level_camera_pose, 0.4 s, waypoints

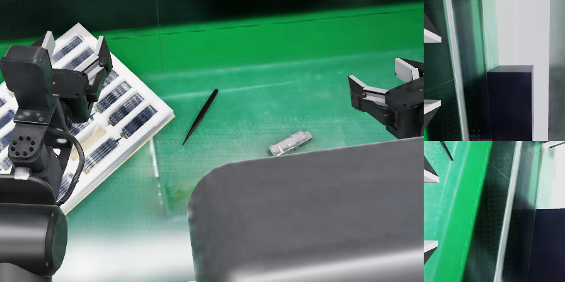R 230 660 346, -32 58 75, 92 1 38, 67. L -192 649 394, 9 24 97, 100 0 -10, 68. Camera 881, 0 94 35, 100 0 0
R558665336468558575592501538067 L452662348509524597600500490068

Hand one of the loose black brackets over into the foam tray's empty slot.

R552673335446566552565493576062 L455668343537538585590508458040
